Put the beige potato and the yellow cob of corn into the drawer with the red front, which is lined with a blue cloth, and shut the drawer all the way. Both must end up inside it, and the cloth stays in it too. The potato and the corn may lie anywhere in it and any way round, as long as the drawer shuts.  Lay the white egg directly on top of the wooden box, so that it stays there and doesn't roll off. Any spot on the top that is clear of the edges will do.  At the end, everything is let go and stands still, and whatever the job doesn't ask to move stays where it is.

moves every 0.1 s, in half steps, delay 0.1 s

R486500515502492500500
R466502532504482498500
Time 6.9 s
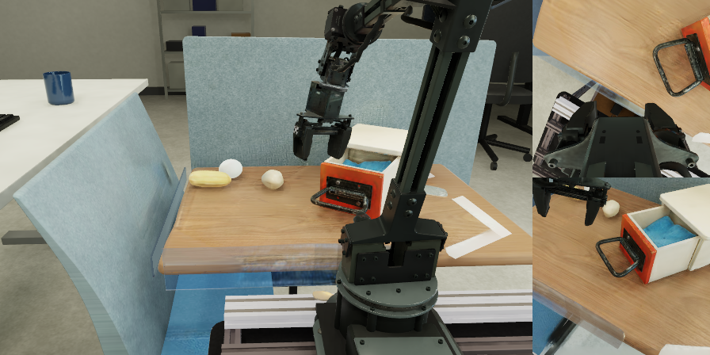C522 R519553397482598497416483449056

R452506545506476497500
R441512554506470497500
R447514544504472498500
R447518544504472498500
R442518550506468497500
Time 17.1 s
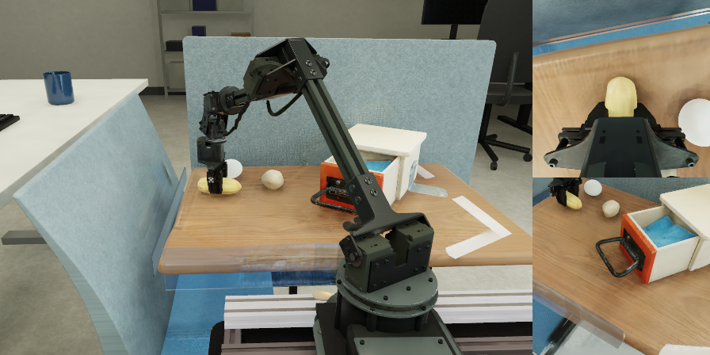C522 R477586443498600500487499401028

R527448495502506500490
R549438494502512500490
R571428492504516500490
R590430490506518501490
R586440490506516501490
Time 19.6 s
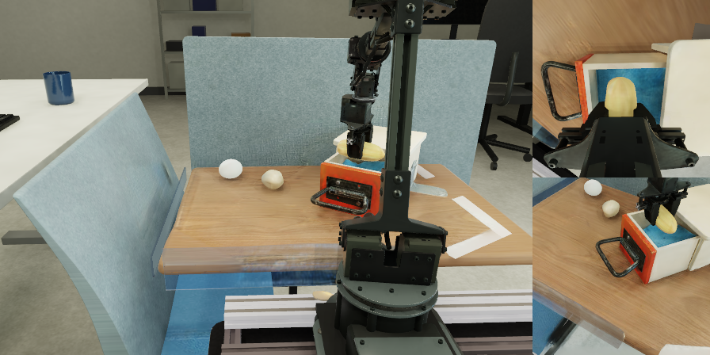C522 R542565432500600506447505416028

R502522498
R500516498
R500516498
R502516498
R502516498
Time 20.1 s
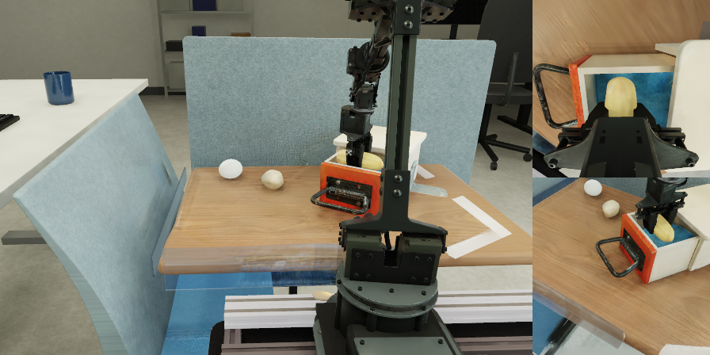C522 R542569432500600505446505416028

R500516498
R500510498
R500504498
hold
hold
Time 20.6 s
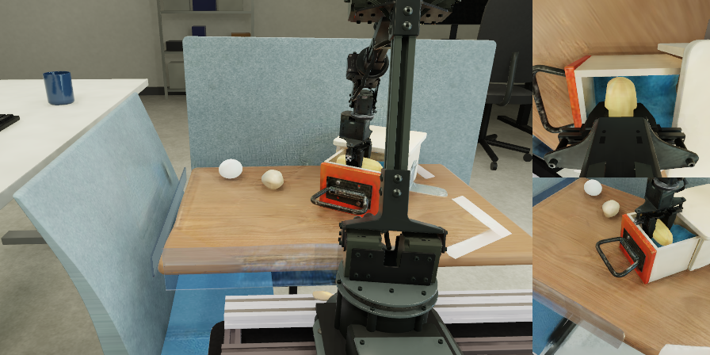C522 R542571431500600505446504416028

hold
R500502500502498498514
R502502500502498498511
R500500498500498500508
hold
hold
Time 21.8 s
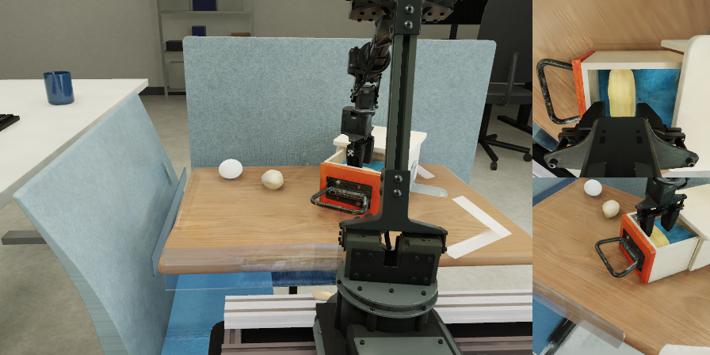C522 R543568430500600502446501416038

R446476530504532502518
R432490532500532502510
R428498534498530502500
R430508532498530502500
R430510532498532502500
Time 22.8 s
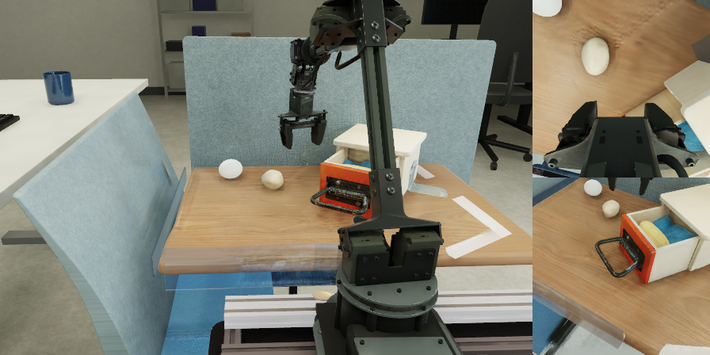C522 R516564446498600502406499465055

R445532522498526500500
R460526513496520500500
R471526509496516500500
R477526507498514500500
R479522506498512500500
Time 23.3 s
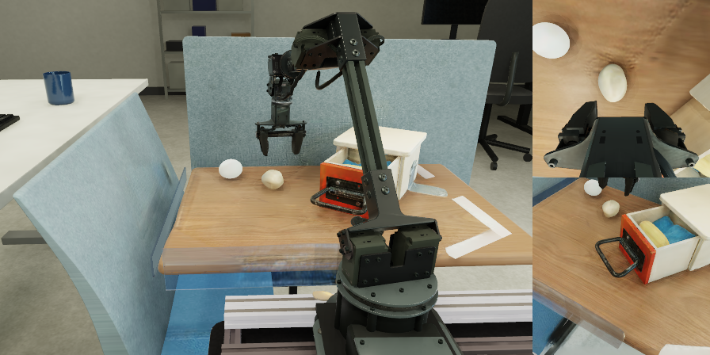C522 R507571450498600501401498486055

R483518506500512500500
R485512506500508500500
R489512505500508500500
R492514503500510500500
R492516501500508500500
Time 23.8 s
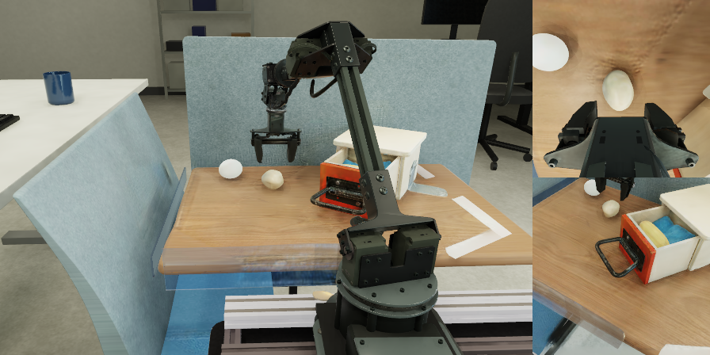C522 R505575451498600499400498494055

R492514503500508500500
R492510501
R494506501
R494502501
R494500501
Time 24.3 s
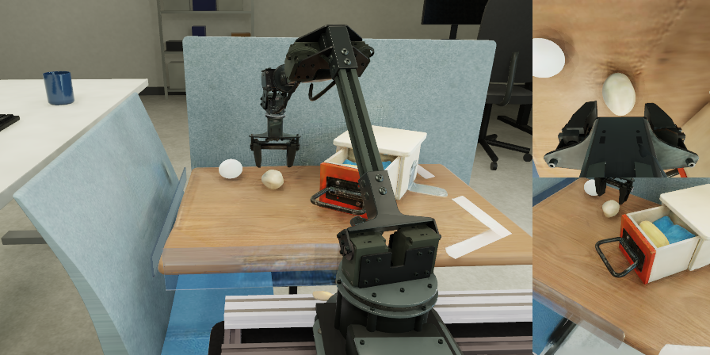C522 R505577451498600498400498498055

R494498501
R494498501
R496498502
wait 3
R498506500
R498512498
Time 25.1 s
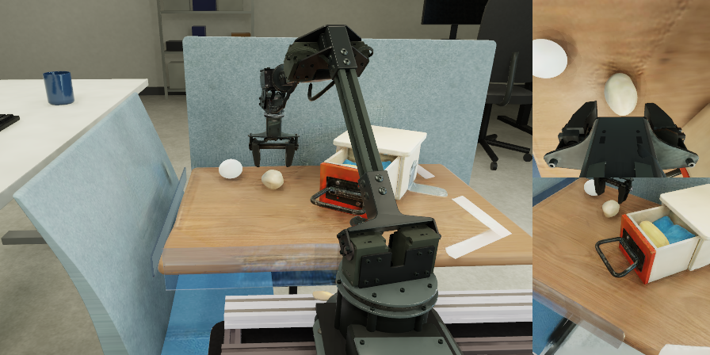C522 R504577452498600499400498499055

R498516498
R500516496
R500518496
R501518494
R501520494
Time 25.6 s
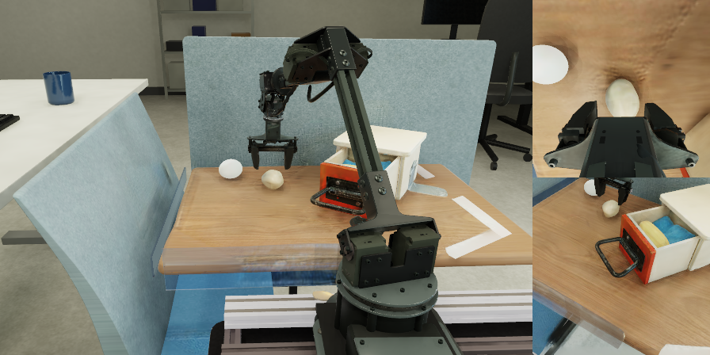C522 R504579453498600502400498499055

R499520494
R499516494
R501518494
R500518496
R501518494
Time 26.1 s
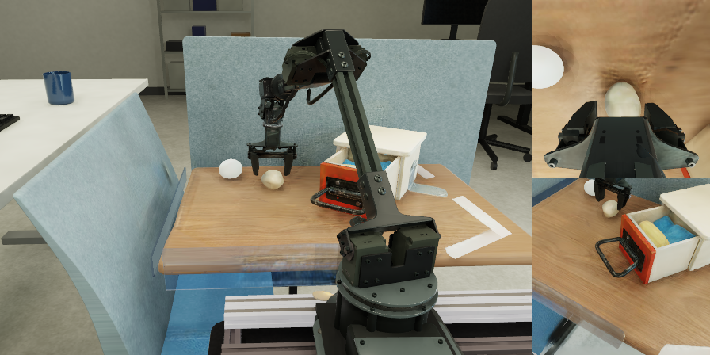C522 R503582453498600502400498499055

R501518494
R500518496
R500516496
R501512494
R501510494
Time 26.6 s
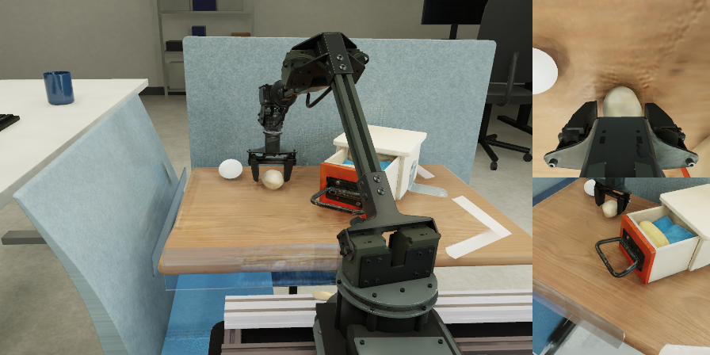C522 R503585453498600501400498499055

R503508494498500500496
R502504496
R500504496
R500504496
R500504496
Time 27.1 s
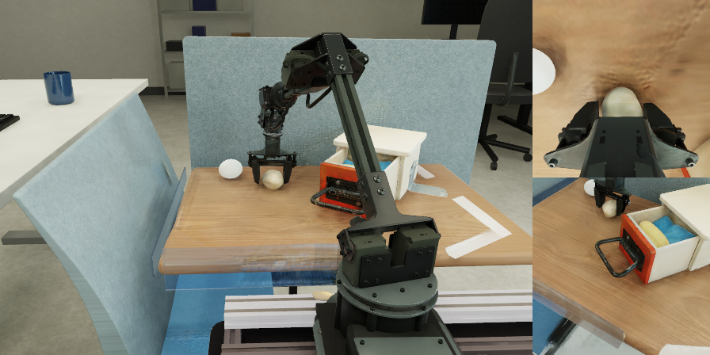C522 R503586452498600501400498499052

R500502496
R500502498500500500460
R502502498500500500460
R500500500500500502460
R500500500500500500460
R498500500500500500460
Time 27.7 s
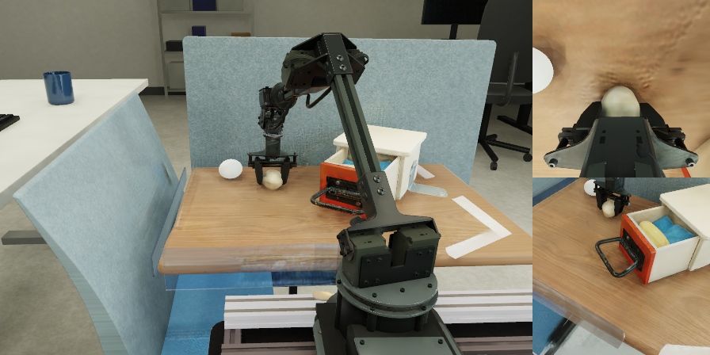C522 R504586452498600501400498499041

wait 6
R502480500
R502460498502502500490
R515434496508504497490
R527414493513506493490
R554406486515508494490
R575410479517510494490
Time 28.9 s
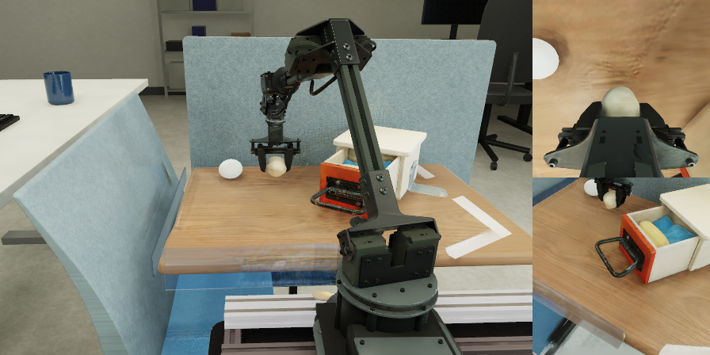C522 R506577450501600504400501500041

R581428479517510494490
R580444483517510494490
R575454481515508496490
R550468488510506497490
R554474488508506497490
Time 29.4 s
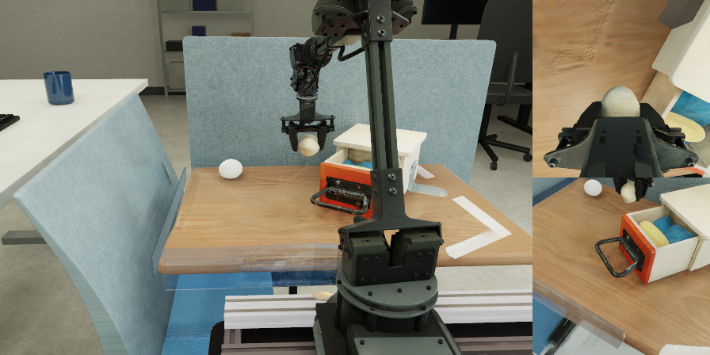C522 R522564444506599514401505509041

R567478482511504495490
R577476477513506493490
R583480477515508494490
R581490477513508495490
R563494481508506497490
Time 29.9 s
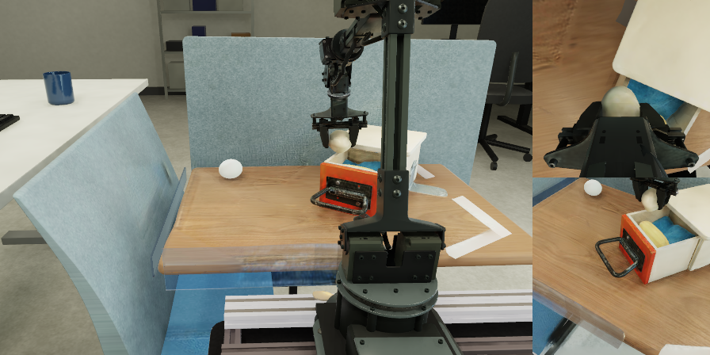C522 R536562439510597522401507514041

R548510485506504497490
R539524491509504495490
R527522491504502496490
R515520496
R508522499
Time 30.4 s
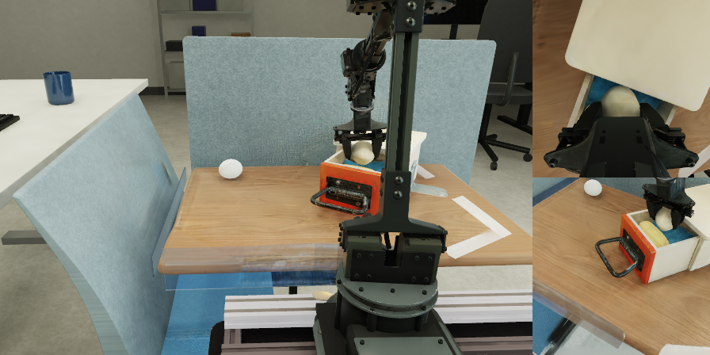C522 R545567437513595528402508518041

R506522499
R506522499
R506518499
R506516499
R506516499
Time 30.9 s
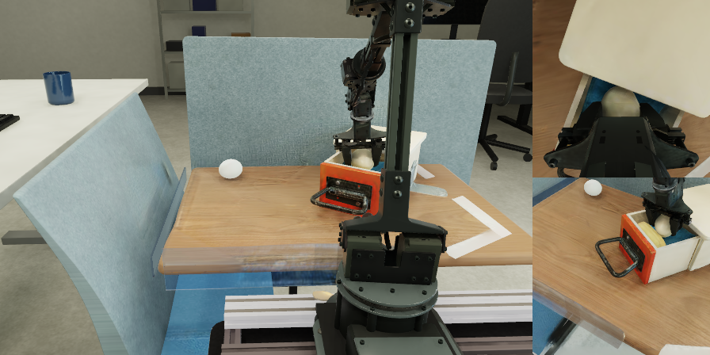C522 R545570437513595528402509516041

R506516499
R506516499
R506510497
R506504499
R506502499
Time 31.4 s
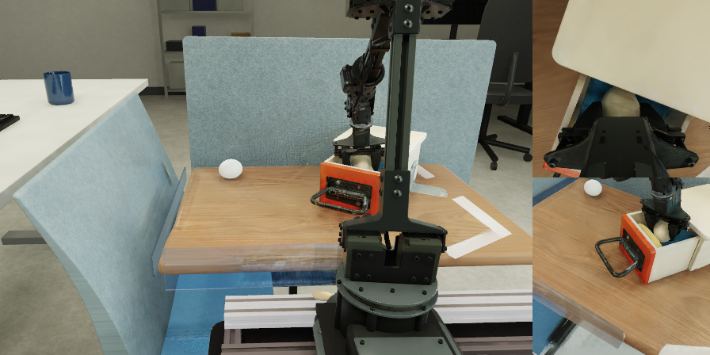C522 R545573437513595528402509516041

R506502499
R506502499
R506502499
R504500498
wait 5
R500500500500500500514
R500500500500500500510
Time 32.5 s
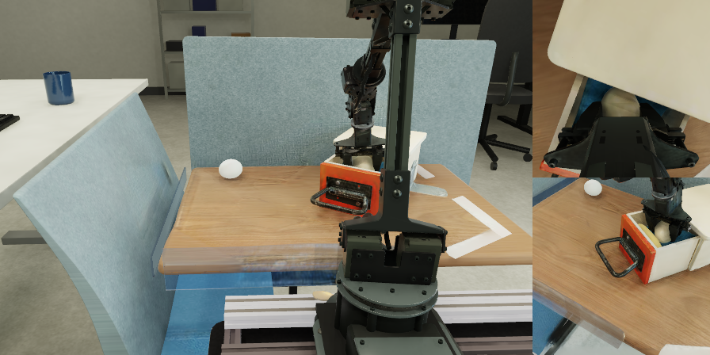C522 R546573437514595528402509516041

R500500500500500500507
hold
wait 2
R500480500
R500460500
R500436502510508497500
